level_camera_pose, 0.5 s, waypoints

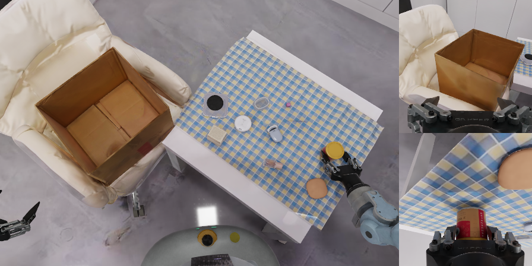R 431 1032 241, -12 59 80, -99 0 -15, 56. L -446 819 79, 24 59 77, 96 -2 -28, 104. Camera 1075, 0 96 28, 100 0 0
R608758310488559580401500485056 L388705270524559577596498472104

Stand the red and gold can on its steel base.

R608761311489558581401500486020
